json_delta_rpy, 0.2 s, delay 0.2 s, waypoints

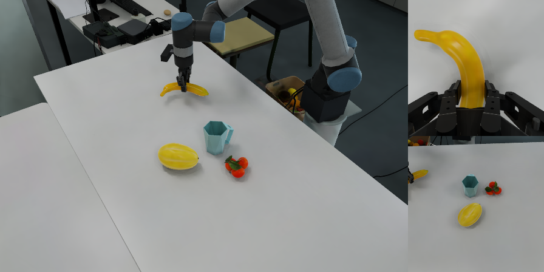R 579 -214 58, -1 0 -100, -65 -76 0, 33. Camera 1035 926 955, -31 -65 -70, -90 43 0

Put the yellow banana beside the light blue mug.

{"arm": {"position": {"x": 1.2, "y": -0.2, "z": 3.3}, "rotation": {"roll": -0.2, "pitch": -0.4, "yaw": 0.5}, "grip": 0.00}}
